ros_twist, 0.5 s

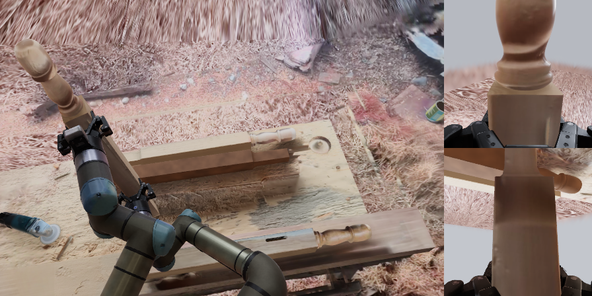R 684 292 303, 93 24 -26, -27 96 -8, 68. L 683 326 705, 95 25 -18, 27 -96 8, 68. Camera 0 -1 1483, 55 -4 -83, -16 -99 -5

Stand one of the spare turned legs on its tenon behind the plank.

right_twist: {linear: {x: 0.000, y: 0.024, z: -0.004}, angular: {x: 0.09, y: 0.00, z: -0.01}}
right_gripper: {position: 0.028}
left_twist: {linear: {x: 0.001, y: -0.015, z: -0.003}, angular: {x: 0.09, y: -0.01, z: 0.00}}
left_gripper: {position: 0.028}
